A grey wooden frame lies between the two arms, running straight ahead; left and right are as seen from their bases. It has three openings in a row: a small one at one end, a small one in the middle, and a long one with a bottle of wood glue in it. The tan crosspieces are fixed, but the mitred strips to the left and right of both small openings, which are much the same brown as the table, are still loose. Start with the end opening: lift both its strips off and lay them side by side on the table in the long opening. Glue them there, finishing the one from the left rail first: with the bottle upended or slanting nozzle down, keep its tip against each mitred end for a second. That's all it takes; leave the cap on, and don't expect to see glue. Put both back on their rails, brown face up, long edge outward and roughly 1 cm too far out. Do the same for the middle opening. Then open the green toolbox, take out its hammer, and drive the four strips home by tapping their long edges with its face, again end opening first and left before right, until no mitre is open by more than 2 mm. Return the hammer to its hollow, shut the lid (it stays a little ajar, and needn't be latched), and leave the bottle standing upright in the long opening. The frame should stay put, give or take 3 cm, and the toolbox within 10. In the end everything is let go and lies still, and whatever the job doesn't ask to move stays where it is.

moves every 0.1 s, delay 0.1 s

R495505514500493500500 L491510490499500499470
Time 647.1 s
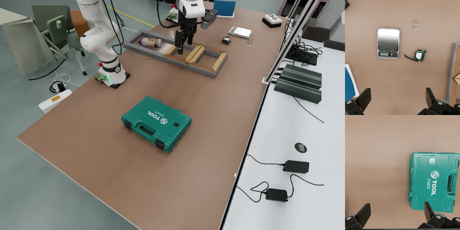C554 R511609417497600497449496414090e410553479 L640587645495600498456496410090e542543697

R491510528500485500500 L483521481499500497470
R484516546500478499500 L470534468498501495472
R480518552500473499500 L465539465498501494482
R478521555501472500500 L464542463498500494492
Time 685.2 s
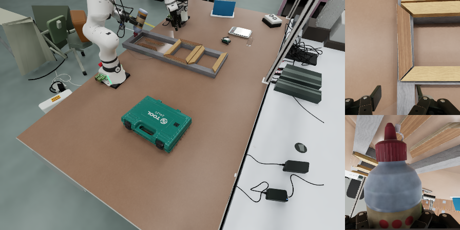C554 R434668602590543492498523597068e400559531 L504685616526595485451500413061e515541694

R469499442506521497490 L439510506
R469499443507521497490 L440510506
R470498442506521496490 L441510506
R469499443506521496490 L440510506
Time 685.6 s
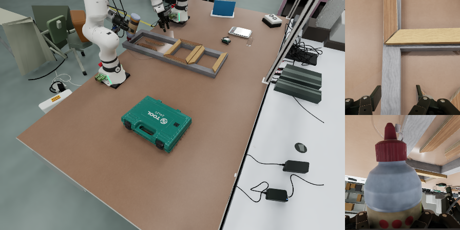C554 R421668578585541468530512595068e395556526 L479689620526595485451500413061e513544685

R469499443506521496490 L439510505
R470499444507521497490 L439510506
R476498455505516497490 L446519504
R482499466504512498490 L453526502
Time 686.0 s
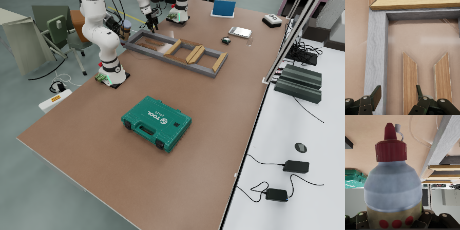C554 R409668555575541448556502583068e390554522 L454694623527595485451500413061e508551672

R492500485502506499490 L477533497
R498500497 L497532493
R501499502 L506517493
R500499502 L499505498
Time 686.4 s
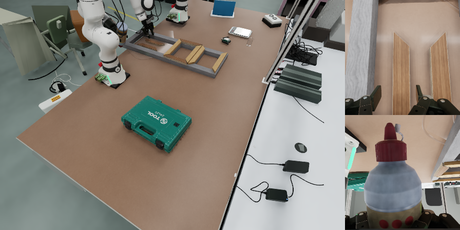C554 R407669551573541445561499579068e388553518 L450706622527595486452501412061e505558661

R500499502 L497498500
R500499502
hold
hold
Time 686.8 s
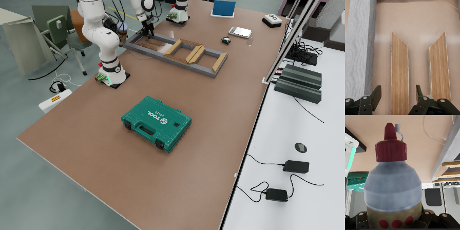C554 R407669551573541445561500580068e388553518 L449705621527595485452500412061e504559661

hold
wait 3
L505510498
L510520496
L509524495
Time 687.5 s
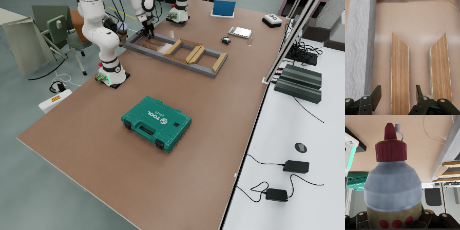C554 R407668551573541445561500580068e388553519 L451708621527595485451500413061e504560659

L504519496
L500513497
L501514498
L501511498499499500460
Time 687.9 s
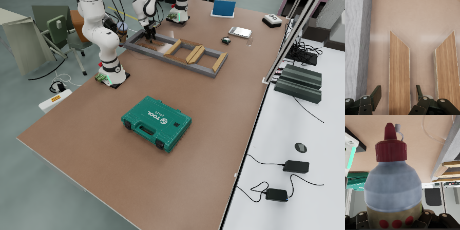C554 R407668551573541445561500580068e388553519 L452715621527595486451500413061e504564655

L500505497499499500460
L499499498499500500460
L499499500500500500460
L501499500500500500460
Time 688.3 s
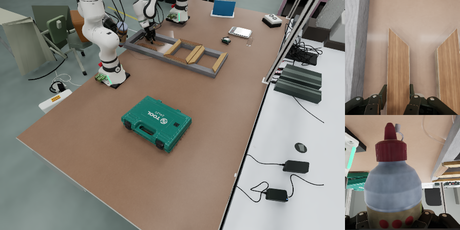C554 R407668551573541445561500580068e388553519 L452716620526595485452500412038e504565654

L501497500500500500463
L500498500500500500463
L500498500500500500463
hold
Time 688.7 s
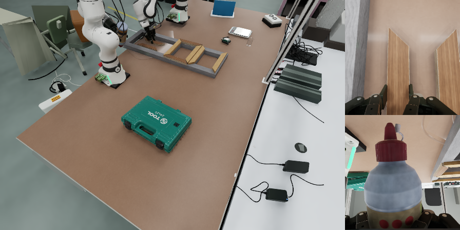C554 R407668551573541445561500580068e388553519 L452715620526595485452500412037e505562657

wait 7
L500483500
L500466500
L504443499
L507436500
L531454492
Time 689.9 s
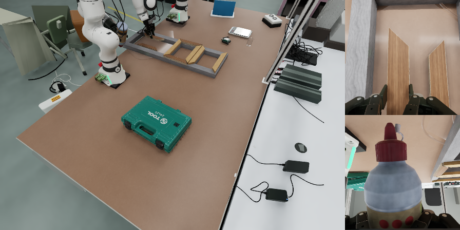C554 R407668551573541445561500580068e388553519 L453696619526595484452499412037e508555666

L552476484
L565497478
L562501477
L560499478
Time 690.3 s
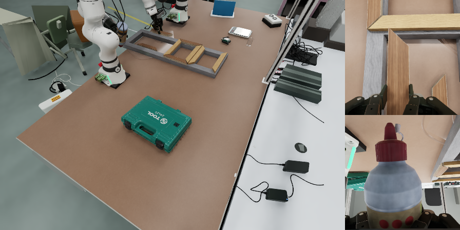C554 R407668551573541445561500580068e388553519 L478690611527595486452500412037e515547677

L561499478
L563500477
L563501476
L562500477
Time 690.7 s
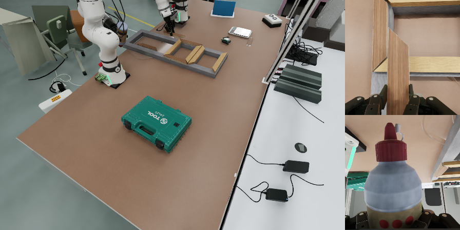C554 R407668551573541445561500580068e388553519 L504689602527595486452500412037e521546678

L562500476
L561500476
L561502475
L562502475
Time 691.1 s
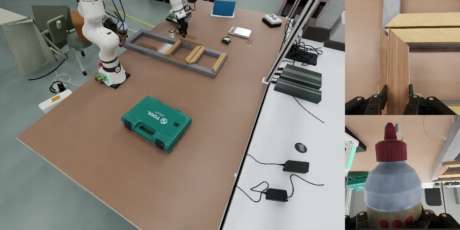C554 R407668551573541445561500580068e388553519 L531689592527595485452500412037e528547676

L562501475
L562501475
L562501474
L562502474
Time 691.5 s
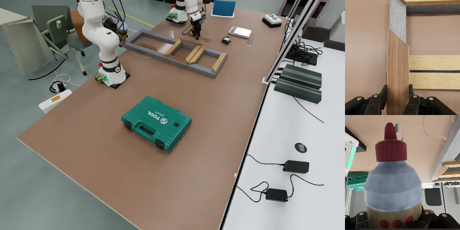C554 R407668551573541445561500580068e388553519 L558689583527595485452500412037e537551672

L562502474
L558508476
L556513477
L531526486
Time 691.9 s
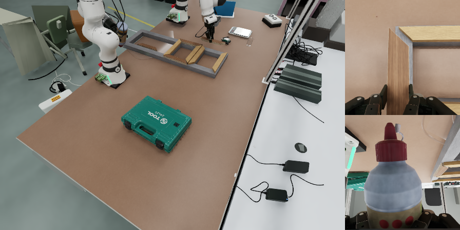C554 R407668551573541445561500580068e388553519 L583691574526595485452500412037e546558665

L509534493
L494531497
L498521495
L503511495
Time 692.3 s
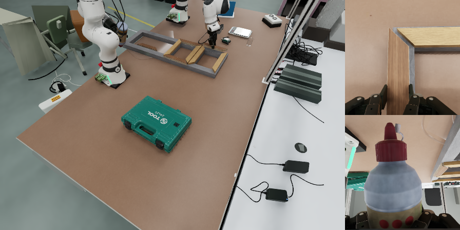C554 R407668551573541445561500580068e388553519 L585702572526595486452500412037e551565659

L501509497
L500505498
L501502499
hold
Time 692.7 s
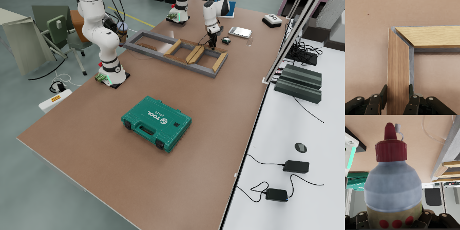C554 R407668551573541445561500580068e388553519 L585704571526595485452500412037e552567658

hold
hold
hold
hold
hold
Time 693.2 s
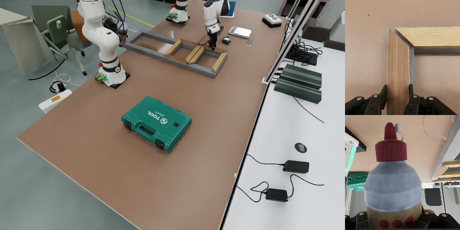C554 R407668551573541445561500580068e388553519 L585704571526595485452500412037e552567658

hold
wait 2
L500500499500500500523
L500499500500500500523
L500499500500500500523
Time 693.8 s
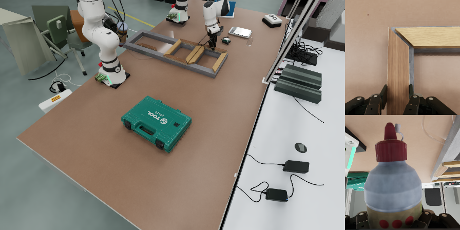C554 R407668551573541445561500580068e388553519 L585704571526595485452500412043e552567658

L500499501500500500517
L499482501500500500508
L498465501
L475460508
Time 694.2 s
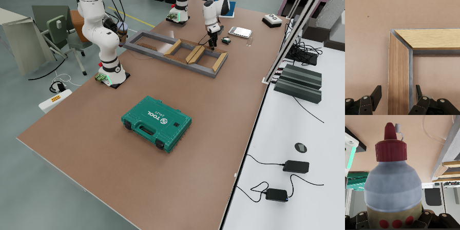C554 R407668551573541445561500580068e388553519 L585698570527595484452499412060e549564660

L452470514
L433491517
L435498517
L436503517
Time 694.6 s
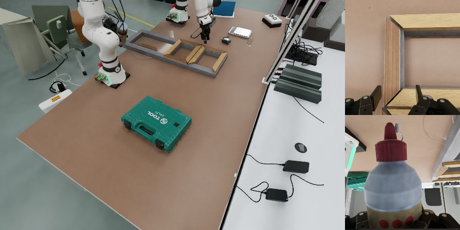C554 R407668551573541445561500580068e388553519 L562691576526595485452499412060e540555667

L436501517
L436499516
L436500517
L436501516
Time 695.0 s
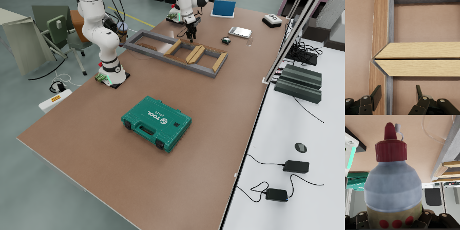C554 R407668551573541445561500580068e388553519 L534692583526595485452499413061e531552669

L437501516
L438500516
L437501516
L437501515
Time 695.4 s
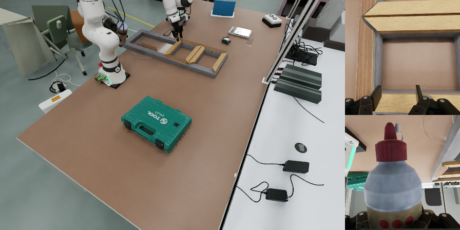C554 R407668551573541445561500580068e388553519 L506692589526595485452499413060e523551669

L436501515
L435502514
L435502514
L436502514
